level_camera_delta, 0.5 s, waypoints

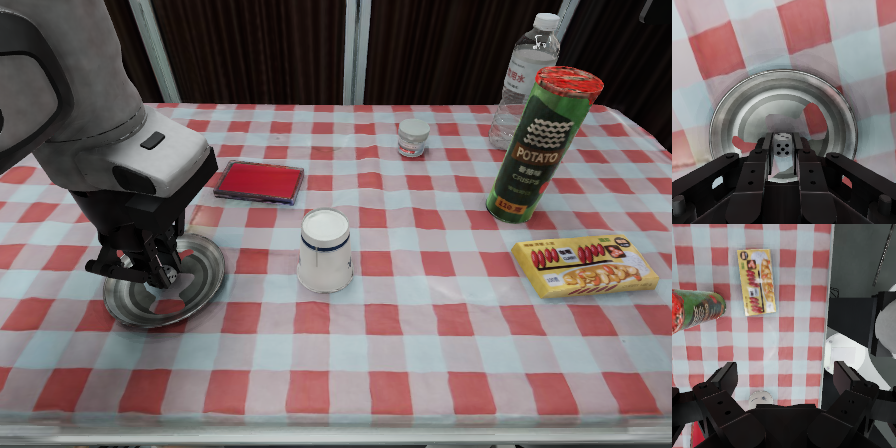R 227 74 235, 2 100 -5, 3 -5 -100, 85. L -197 349 262, -1 100 0, -28 0 -96, 16. Camera 377, 1 72 69, 100 -2 0

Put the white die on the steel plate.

L500500501500500500526
